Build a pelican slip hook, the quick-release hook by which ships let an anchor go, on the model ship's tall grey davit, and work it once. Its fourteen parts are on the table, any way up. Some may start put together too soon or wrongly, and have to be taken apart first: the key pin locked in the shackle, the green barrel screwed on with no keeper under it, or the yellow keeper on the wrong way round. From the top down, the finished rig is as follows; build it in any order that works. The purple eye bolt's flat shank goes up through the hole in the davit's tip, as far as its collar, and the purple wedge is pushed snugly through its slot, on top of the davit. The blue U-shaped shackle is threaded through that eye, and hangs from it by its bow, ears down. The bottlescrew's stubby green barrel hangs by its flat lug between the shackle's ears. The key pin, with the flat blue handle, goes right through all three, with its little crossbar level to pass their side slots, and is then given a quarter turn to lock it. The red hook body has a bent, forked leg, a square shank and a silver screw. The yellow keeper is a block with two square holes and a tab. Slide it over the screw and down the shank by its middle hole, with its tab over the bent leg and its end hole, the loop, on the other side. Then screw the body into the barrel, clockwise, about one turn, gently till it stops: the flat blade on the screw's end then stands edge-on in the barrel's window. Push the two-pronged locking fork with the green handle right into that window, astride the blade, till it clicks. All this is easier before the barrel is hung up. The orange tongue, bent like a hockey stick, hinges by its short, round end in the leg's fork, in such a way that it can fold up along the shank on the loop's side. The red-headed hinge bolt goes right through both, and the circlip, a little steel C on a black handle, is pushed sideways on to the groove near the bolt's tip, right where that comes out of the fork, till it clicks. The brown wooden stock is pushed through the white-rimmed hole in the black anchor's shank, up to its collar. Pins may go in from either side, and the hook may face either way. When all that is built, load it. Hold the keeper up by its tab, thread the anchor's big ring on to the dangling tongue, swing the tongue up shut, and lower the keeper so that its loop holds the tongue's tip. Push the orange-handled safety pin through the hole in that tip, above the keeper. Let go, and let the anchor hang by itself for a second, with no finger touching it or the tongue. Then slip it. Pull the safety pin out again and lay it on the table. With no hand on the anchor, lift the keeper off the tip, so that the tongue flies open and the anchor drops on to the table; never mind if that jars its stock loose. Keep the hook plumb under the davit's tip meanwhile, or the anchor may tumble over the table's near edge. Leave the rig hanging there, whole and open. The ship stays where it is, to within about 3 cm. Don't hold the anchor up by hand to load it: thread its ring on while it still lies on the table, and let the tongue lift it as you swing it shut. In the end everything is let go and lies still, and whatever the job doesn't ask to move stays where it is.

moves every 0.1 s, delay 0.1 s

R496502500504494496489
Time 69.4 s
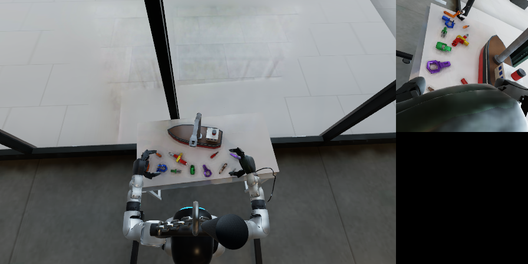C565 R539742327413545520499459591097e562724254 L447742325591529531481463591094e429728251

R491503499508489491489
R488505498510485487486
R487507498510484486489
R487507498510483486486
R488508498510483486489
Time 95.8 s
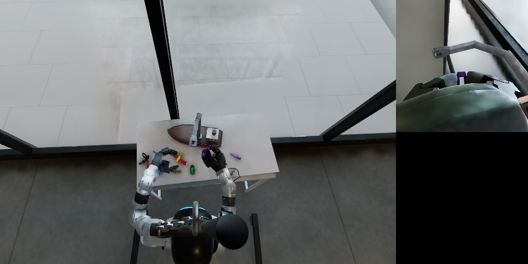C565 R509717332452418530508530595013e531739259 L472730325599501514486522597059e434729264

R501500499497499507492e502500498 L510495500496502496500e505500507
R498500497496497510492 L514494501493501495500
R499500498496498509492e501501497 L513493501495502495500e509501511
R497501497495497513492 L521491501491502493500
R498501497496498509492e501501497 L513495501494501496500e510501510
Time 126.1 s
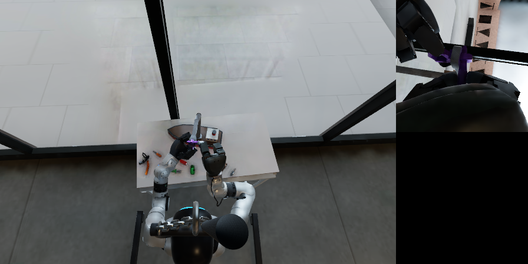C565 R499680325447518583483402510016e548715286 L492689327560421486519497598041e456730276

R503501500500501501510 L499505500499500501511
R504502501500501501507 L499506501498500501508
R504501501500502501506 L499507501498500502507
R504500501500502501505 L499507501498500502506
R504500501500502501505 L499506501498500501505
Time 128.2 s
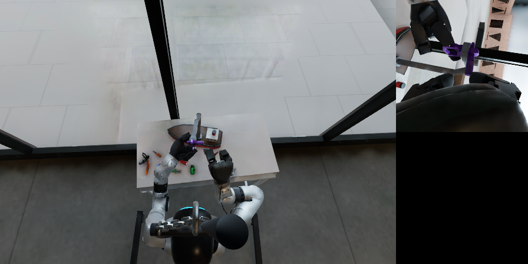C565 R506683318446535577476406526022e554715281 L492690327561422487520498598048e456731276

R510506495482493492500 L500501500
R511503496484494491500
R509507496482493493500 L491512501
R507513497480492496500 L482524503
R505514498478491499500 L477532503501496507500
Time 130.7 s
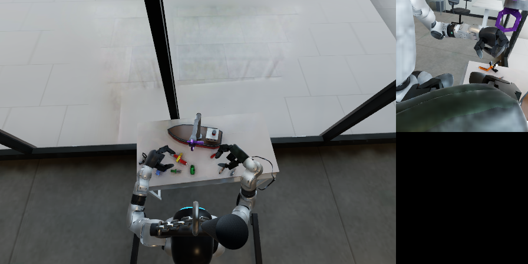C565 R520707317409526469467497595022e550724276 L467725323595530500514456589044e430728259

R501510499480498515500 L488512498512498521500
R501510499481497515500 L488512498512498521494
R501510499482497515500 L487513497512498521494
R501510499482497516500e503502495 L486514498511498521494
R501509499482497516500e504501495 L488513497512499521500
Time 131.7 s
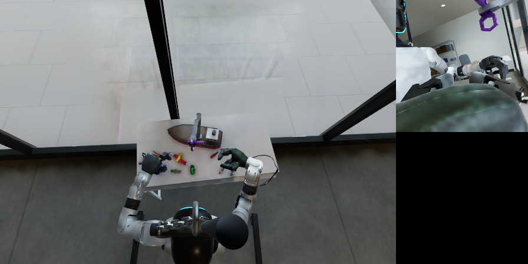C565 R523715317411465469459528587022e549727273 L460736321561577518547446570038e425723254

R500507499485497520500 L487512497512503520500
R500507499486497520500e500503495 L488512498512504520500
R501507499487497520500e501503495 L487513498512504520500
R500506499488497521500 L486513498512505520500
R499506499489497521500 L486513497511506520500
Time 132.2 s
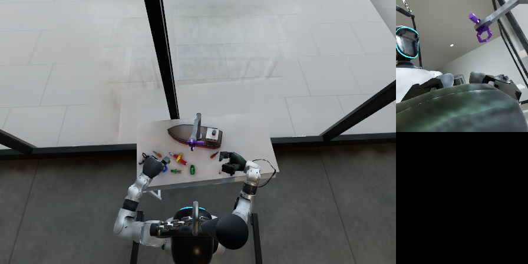C565 R524719318426436479450532580022e548729272 L456741320539587530568451555038e423721252

R500506499490498522500 L486513497511507519500
R501505499490498522500 L487514497511508519500
R502505500491499522500 L487514498510509518500
R502505500491499522500 L487514498509510518500
R501506499492500523500e496504496 L486513498509510518500
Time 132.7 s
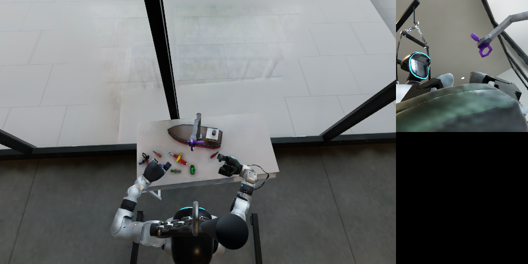C565 R525722318447416490442528576022e544731271 L453747318521590539585463538038e421719252

R501505499493500524500e496504496 L486513498508511518500
R501505500494500524500 L487514498507513518500
R500505501495501524500 L487514498506514518500
R500505500496501524500 L487515498505514517500
R501504500497502524500 L487516498504515516500
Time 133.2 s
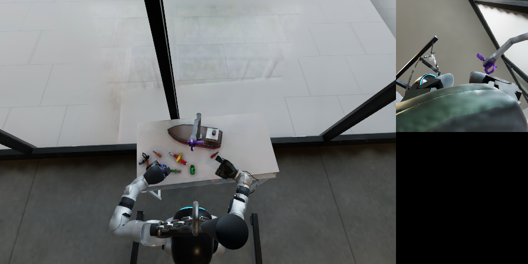C565 R526726318477403502437516576022e541733270 L450753318507589546597484516038e420716255

R502504501497503523500 L486518498502515516500
R502504501498503523500 L486518497501515515500
R501501501499502516500 L489513497500510510500
R500499500500501509500 L490513498499506507500
R499497500501499503500 L491511500500504505500
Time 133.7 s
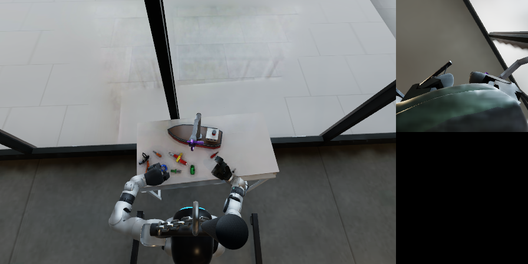C565 R528728319507400507440501580022e537734271 L447760317501588547600503492038e420715260

R498498500e505499499 L492510502500503504500e500495508
R497498499e506499499 L493509501500502503500e499494508
R496498499 L494509500500501502500
R496499499 L494509500500501501500
L493507501501501502500
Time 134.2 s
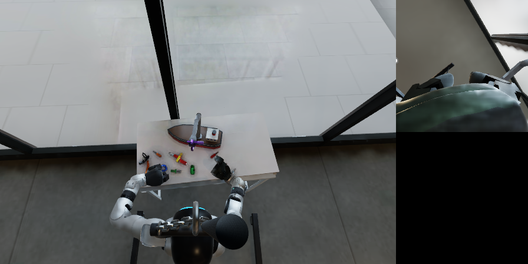C565 R528727319508400506439500579022e538734270 L446764317499588547599508487038e421714263

L494505502
L495502502e499495505
L495500502e498494504
L495499501
L496500500
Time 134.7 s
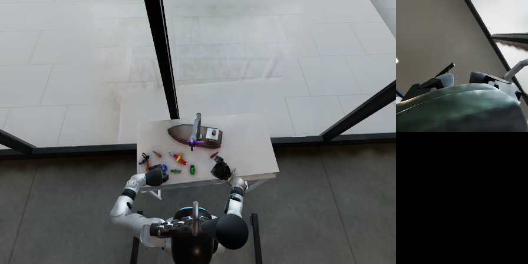C565 R527727319508401506439500579022e538734270 L445766317499588547598510484038e421713264

L495498501
L495498502
L496498502
L497499501
hold
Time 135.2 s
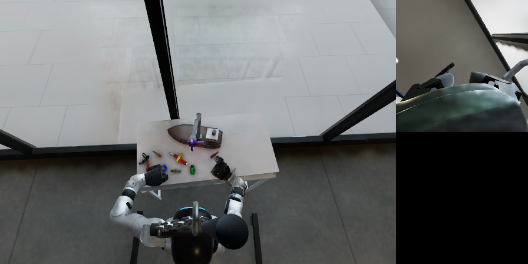C565 R528727319508400506439500579022e538734270 L444765317498588548598510486038e421713264

hold
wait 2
L499505501
L499509502
L498511502
L499511501
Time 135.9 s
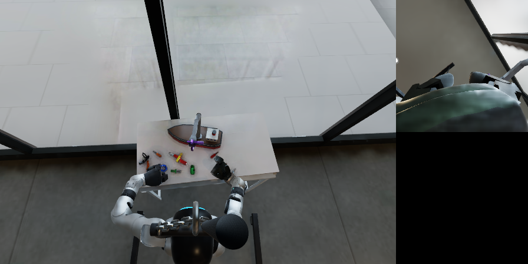C565 R528727319508400506439500579022e538734270 L444768318498588547599509487038e422714265

L500508502e504499509
L501507502e503498509
L501508500
L501508498499501501490
L502505499499501500490
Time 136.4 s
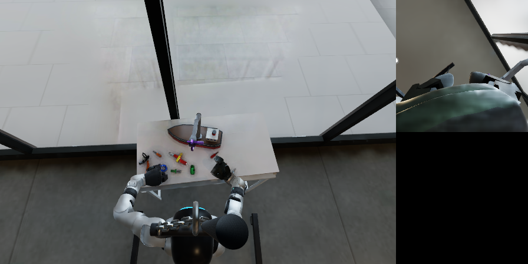C565 R528727319508400506439500579022e538734270 L443771318498588548599510487035e424715267

L502503500500501500483
L502504501500501500488
L502503501500501501476
L502502500499501501480
L502501500500502501488e500496505
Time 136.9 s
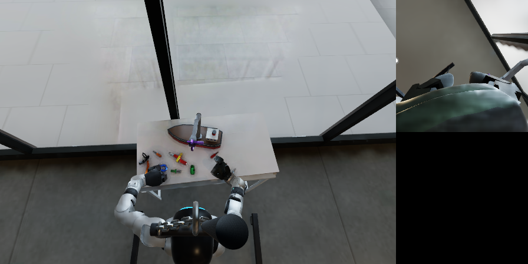C565 R528727319508400506439500579022e538734270 L443772318498588547599509487016e424716268

L502501500500502501488e500496505
L501501500500501500488
hold
hold
hold
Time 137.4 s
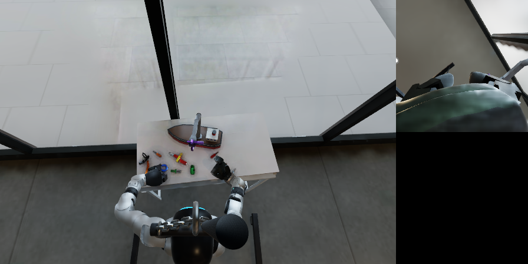C565 R528727319508400506439500579022e538734270 L444772318498588548598510485016e424714268

hold
L500486499
L500472499
L506462500501501499490
L507458503503500498490
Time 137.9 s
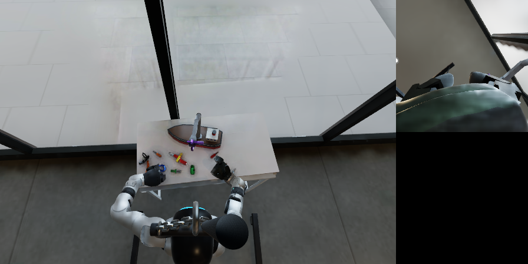C565 R528727319508400506439500579023e538734270 L442767317496588547598512486016e421711267

L517460503506504495490
L527463503509507492490
L528469504509508492490
L530470505512508492490
L532471505514509491490
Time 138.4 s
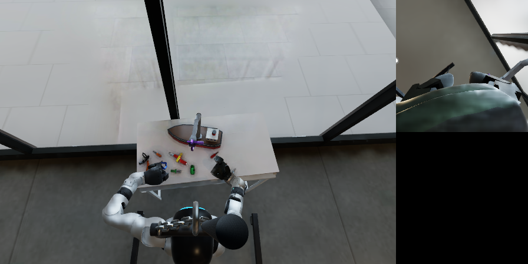C565 R528727319508400506439500579023e538734270 L450752317507584554597505478016e418703265

L526476505513507493490
L526478503513508493490
L531478502514510492490
L525482502512508493490
L527481502512508493490
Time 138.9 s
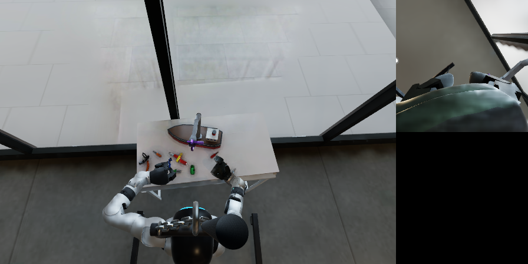C565 R528727319508400506439500579023e538734270 L461744318522573564595499468016e418704265

Re505498500 L531478503514509491490
Re506498500 L526482502512508493490
L526480503514508493490
L531478503515510491490
L526480502512508492490
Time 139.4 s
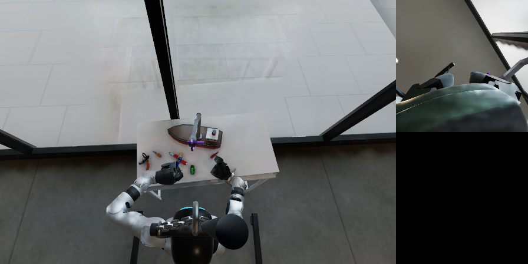C565 R527727319508400506438500579023e539734270 L472739319537560571590495458016e420708267

L525480503513508493490
L529479503515509492490
L525482502513508493490
L523483503513507493490
L528480502515509492490e514503517
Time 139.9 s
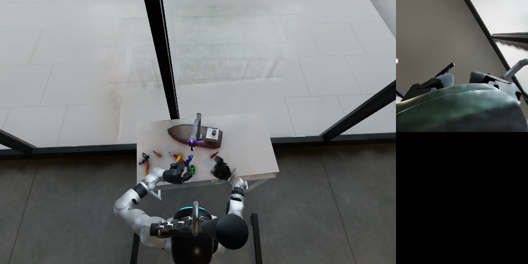C565 R527727319508400506438500579023e539734270 L484732319552543574584493446016e425712272

L524483502512507493490e511500516
L523485501512507493490
L529485500512509491490
R489501506 L536479502516511489490
R480502510 L533481502516510491490
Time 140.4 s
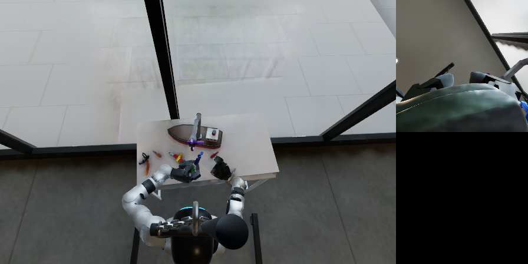C565 R527727319508400506439500579023e539733271 L498725320567520571574494433016e432715279

R480502509 L522485503513507494490e519497517
R480502508 L519487502511506494490e517493517
R482502507 L517488501509505494490
R482501507 L517490500507504494490
R485501506 L514490501506504495490
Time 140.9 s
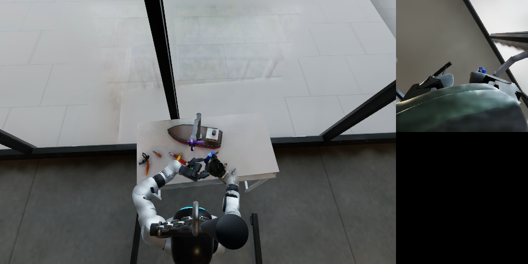C565 R520728323508401506439500579023e535733274 L507721320574506567567498426016e441715285

R487501505 L512490501506504495490
R489501503 L508491501505503496490e510492509
R493497501 L504491501504501497490e505490508
R496493501 L501495500
R497490501 L501497500
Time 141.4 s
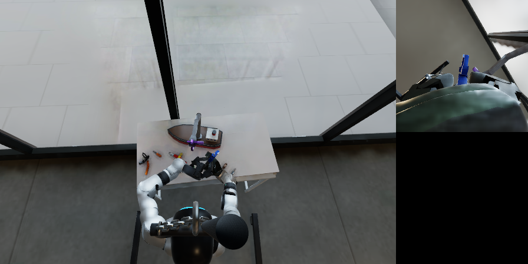C565 R516728324506400506439501579023e533732275 L511720320577499563563500423016e445714288

R498489501 L501495501
R499492500 L501495501
R499494500 L501495500
R498497500 L501496500e501494504
R498498500 L501497500e501495503
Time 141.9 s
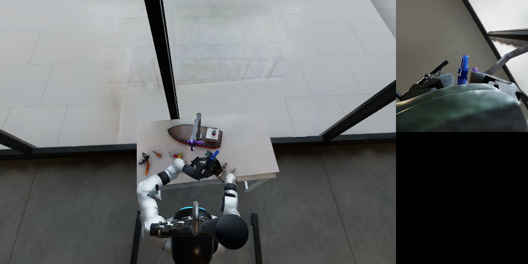C565 R516726324506400506439501579023e533733274 L511719320577498564564500423016e445714288

R498499500
R499498500
hold
hold
hold
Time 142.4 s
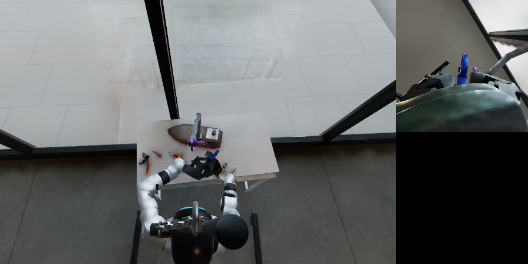C565 R516726324507400506438500579023e533733274 L511718320577497564564500423016e445713289

hold
hold
hold
hold
R499496500500496502500
R499493501499492503500
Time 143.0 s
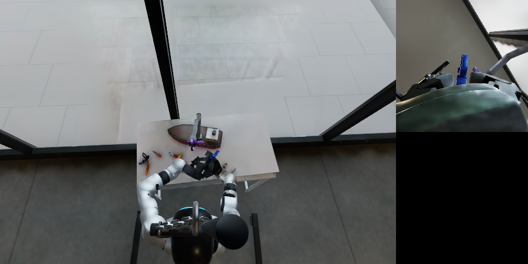C565 R516725324508400506438500578023e533733274 L511719320577498563563500423016e445713289

R499490501499488504500
R500490500498487503500
R500489500498491502500
R501486501499496501500
R502487501
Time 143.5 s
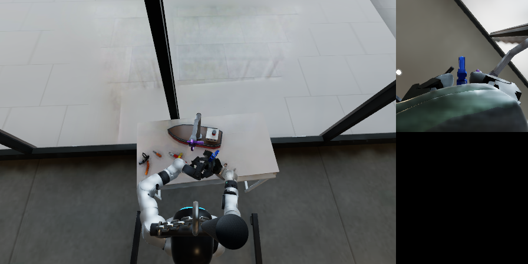C565 R515720325511401509428498569023e534731276 L511719320577498563563500423016e445712289

R503491500
R502496500500500500493
R501499500500500500493
R501501500499500500488
R501501500499500500489
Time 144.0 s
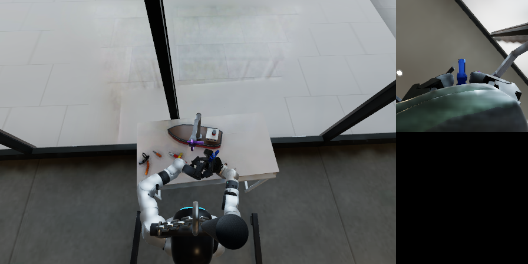C565 R516718325511401508427498569019e534732275 L511719320577498563563500423016e445712289

R501500500500500500483
R501500500500500500488
R501501500500500500495
R501500500500500500495
R501500500500500500495
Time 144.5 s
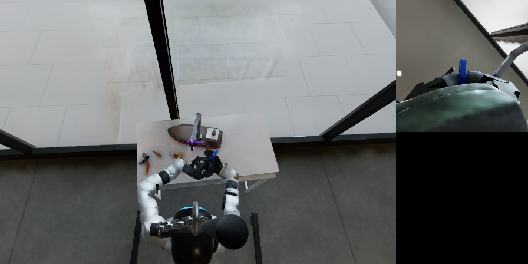C565 R516718325511401509427498569009e534732275 L511719320577498563564500423016e445712289

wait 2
L500501500501497501490
L500502500502493502490
L499505499503494502490
L498507497502497502490
L497508497e500497501
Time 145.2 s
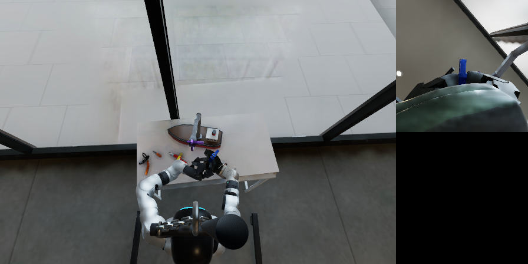C565 R516718325511401509427498569009e534732275 L511719320574497568568503426016e444712289

L497510497e501497502
L497511497
L496512497
L497514496
L500500500500500500490
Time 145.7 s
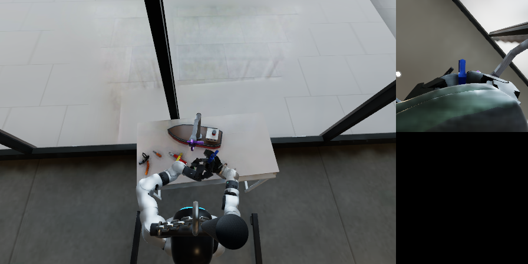C565 R515718325510401510427499568009e534732275 L510720320572495569569503428016e445711289

L500500500
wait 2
L499502500
L500502500
L501502501
L500502501501495501490
L500502501503491503490
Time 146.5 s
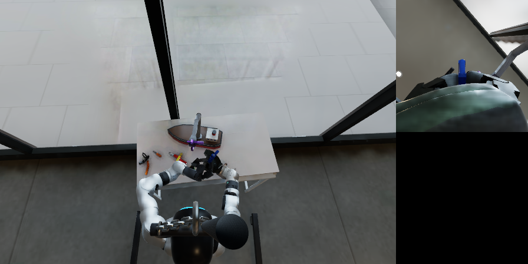C565 R516718325511401509427498569009e534732275 L511720320572495569569503428016e445711289

L499503499502492503490
L498504499501496502490e501492504
L498506499499503500490e505496504
L498507499497508498490
L497508500496511496490
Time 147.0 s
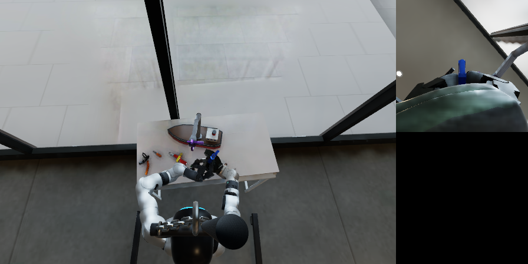C565 R516718325511401509427498569009e534732275 L510720319570495571571504430016e445710290

L498508500496512497490
L498506501497508498490
L498506500498503500490
L498507499500496502490
L498508498502491504490
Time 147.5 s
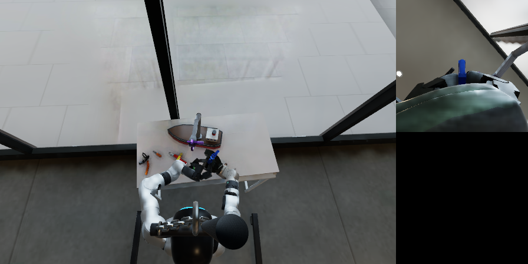C565 R516718325511401509427498569009e534732275 L510722319577494563563499423016e447712290

L497509497504488505490
L498510496504488506490
L498511496502493505490
L498512496500497505490
L500500500500500500490
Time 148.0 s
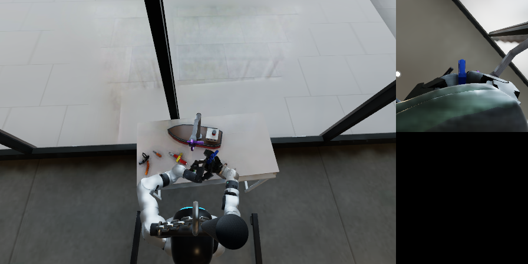C565 R515718325510401510427499568009e534732275 L509722319566492574575504434016e446711289

hold
hold
hold
L499502500
R501500500500501500514 L501500501
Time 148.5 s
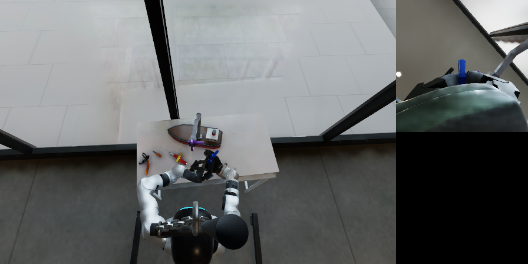C565 R515718325511401509427499568009e534732275 L509722319567492574574504433016e445711290

L502499501
L501499501
hold
hold
Le504493504
